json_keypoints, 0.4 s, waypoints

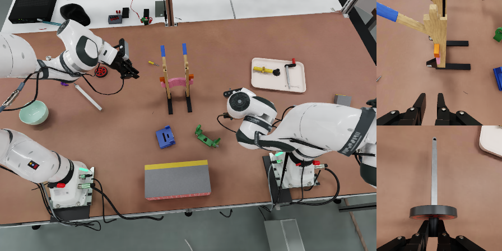R 217 -288 89, 32 -22 -92, 4 -97 24, 17. L 408 187 222, 5 -52 -85, -100 -7 -2, 21. Camera -264 -18 1050, 42 -2 -91, -8 -100 -1
{"right": {"points": [178.6, -261.9, 200.0, 216.4, -269.8, 84.9, 217.8, -306.0, 93.9]}, "left": {"points": [402.6, 249.4, 324.3, 388.0, 186.0, 221.4, 428.7, 188.7, 222.1]}}

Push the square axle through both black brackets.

{"right": {"points": [185.4, -267.8, 219.9, 225.7, -279.1, 107.0, 228.4, -298.3, 111.7]}, "left": {"points": [407.6, 248.0, 320.1, 368.2, 180.2, 220.6, 448.1, 190.4, 214.9]}}
